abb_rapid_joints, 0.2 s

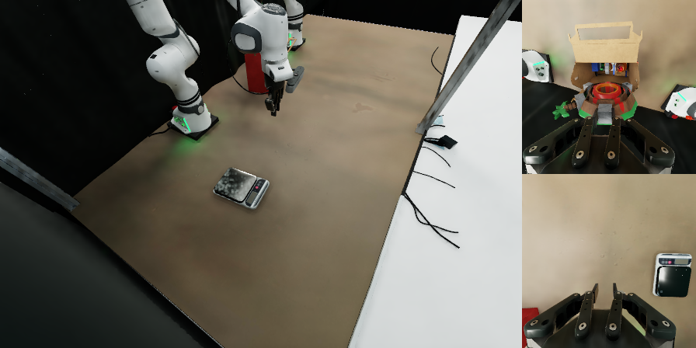R joints 8 -13 3 -148 2 135 1, 420 -441 202, 0 0 -100, 14 -99 0, 35. L joints -67 5 -9 -98 -16 95 -87, 65 -25 394, -33 4 -94, 21 -97 -11, 31. Camera 811 -1087 771, -37 48 -80, 84 54 -6
T_ROB_R: MoveAbsJ [8.4,-12.9,2.7,-147.6,2.1,134.7,1.2], vmax, fine, tool0;
T_ROB_R: g_MoveTo 34.9;
T_ROB_L: MoveAbsJ [-67.3,5.0,-9.1,-97.9,-16.4,94.8,-86.7], vmax, fine, tool0;
T_ROB_L: g_MoveTo 30.5;

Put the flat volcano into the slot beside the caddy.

T_ROB_R: g_MoveTo 34.7;
T_ROB_L: MoveAbsJ [-67.4,5.3,-9.5,-101.6,-16.7,98.9,-86.0], vmax, fine, tool0;
T_ROB_L: g_MoveTo 0.1;
